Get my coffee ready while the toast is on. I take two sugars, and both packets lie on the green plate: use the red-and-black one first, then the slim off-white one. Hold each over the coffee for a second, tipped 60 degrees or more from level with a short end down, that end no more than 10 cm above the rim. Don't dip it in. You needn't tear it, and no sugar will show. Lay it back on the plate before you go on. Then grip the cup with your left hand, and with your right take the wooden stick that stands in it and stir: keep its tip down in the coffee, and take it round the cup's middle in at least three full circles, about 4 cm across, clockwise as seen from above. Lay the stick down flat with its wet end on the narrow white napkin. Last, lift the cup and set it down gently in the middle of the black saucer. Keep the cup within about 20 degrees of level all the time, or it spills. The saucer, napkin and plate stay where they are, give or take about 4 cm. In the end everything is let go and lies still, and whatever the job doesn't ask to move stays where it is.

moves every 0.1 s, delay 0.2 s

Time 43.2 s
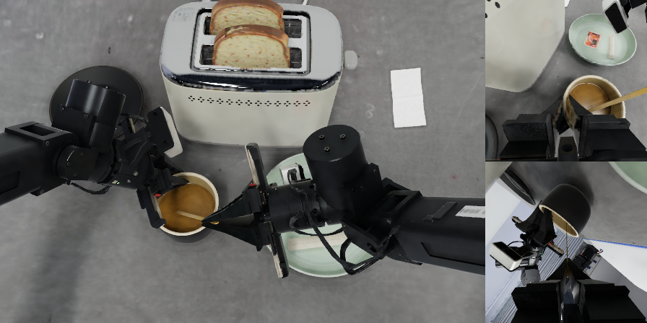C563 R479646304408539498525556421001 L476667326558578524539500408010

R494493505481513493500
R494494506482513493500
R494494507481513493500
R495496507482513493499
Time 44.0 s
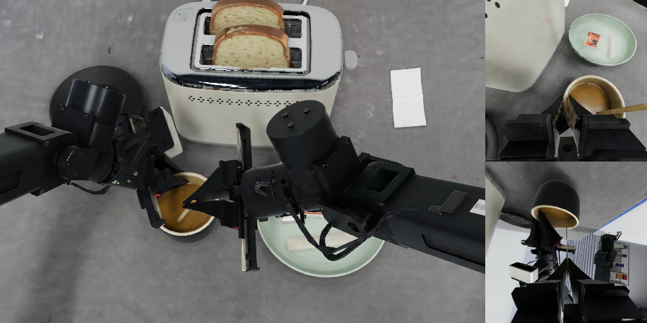C563 R475642308416554504505514401001 L476667326558578524539500408010

hold
hold
hold
hold
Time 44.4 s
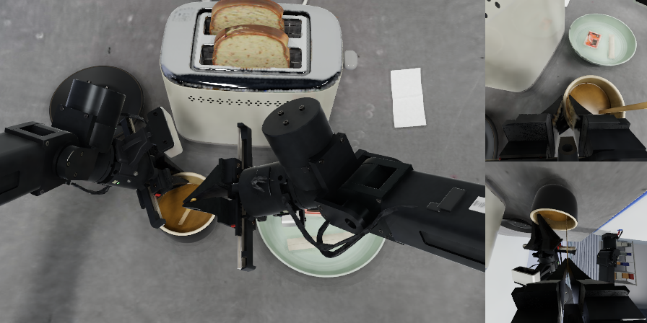C563 R475642309417556504502510401001 L476667326558578524539500408010

hold
hold
hold
hold
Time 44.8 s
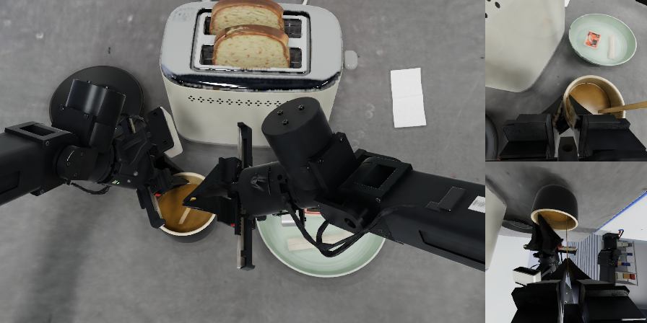C563 R475642309417556504501510400001 L476667326558578524539500408010

R497500504502500502500
R494501508504501503500
R494500511507501503500
R497500512509502502500
R502501510509502499500
R505501509508503496500
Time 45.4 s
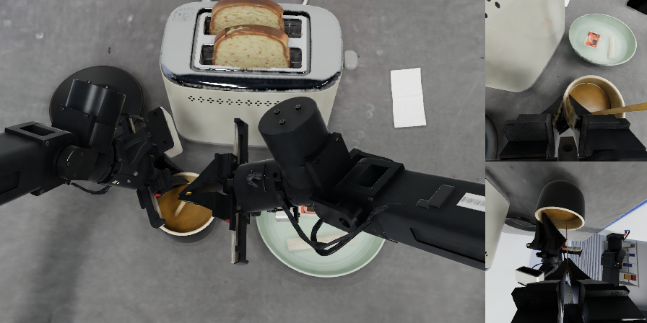C563 R473643312416554508500514401001 L476667326558578524539500408010

R508500506506503493500
R511498504504502492500
R511497499501501492500
R511498495498500491500
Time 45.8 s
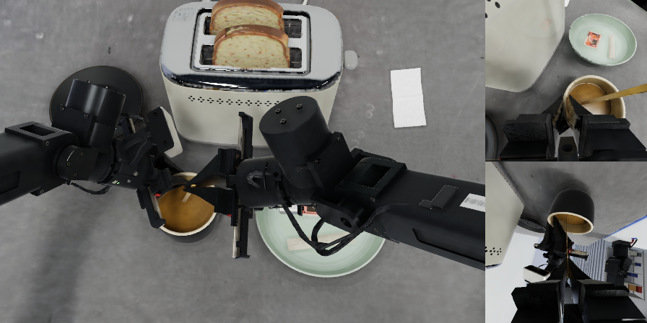C563 R475643315420557516497522402001 L476667326558578524539500408010

R509499492494500493500
R507499490493499495500
R503500488492498499500
R499498487491497502500
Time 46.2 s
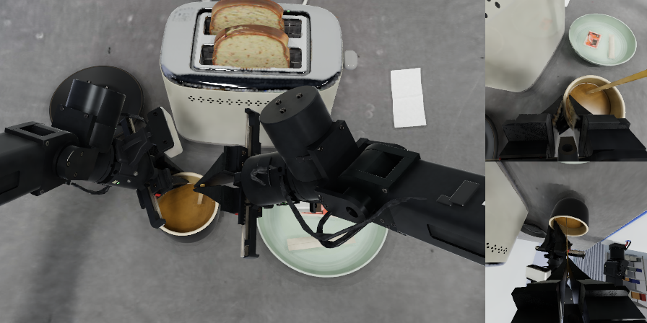C563 R479642314425565514498519402001 L476667326558578524539500408010

R494498490492497505500
R492499492494497507500
R489500496497498509500
R488500499500498510500
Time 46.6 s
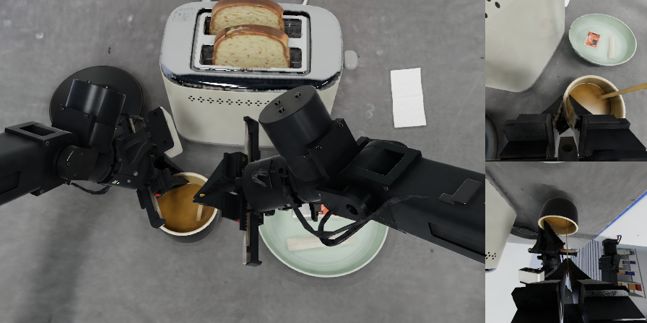C563 R478642310424564505501509400001 L476667326558578524539500408010

R489500504503499509500
R490499507506500508500
R494499509508501505500
R497500511509502503500
